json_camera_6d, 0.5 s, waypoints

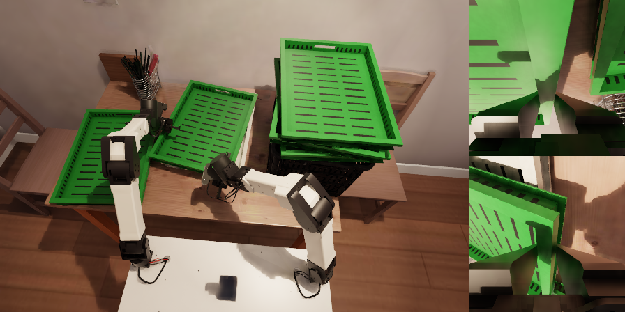R -64 67 1047, -34 -4 94, -25 97 -5, 20. L -295 -137 1183, 16 -8 98, -96 -24 14, 16. Camera 1004, 2 -54 -84
{"right": {"position": [-0.064, 0.067, 1.047], "rotation": [0.907, 0.251, 0.337, -0.249, 0.967, -0.051], "gripper": 0.020}, "left": {"position": [-0.295, -0.137, 1.183], "rotation": [-0.225, 0.967, 0.118, -0.961, -0.240, 0.140], "gripper": 0.016}}

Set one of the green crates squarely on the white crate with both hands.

{"right": {"position": [-0.030, 0.048, 1.053], "rotation": [0.914, 0.186, 0.360, -0.185, 0.982, -0.037], "gripper": 0.000}, "left": {"position": [-0.278, -0.143, 1.177], "rotation": [-0.164, 0.978, 0.129, -0.979, -0.178, 0.104], "gripper": 0.000}}
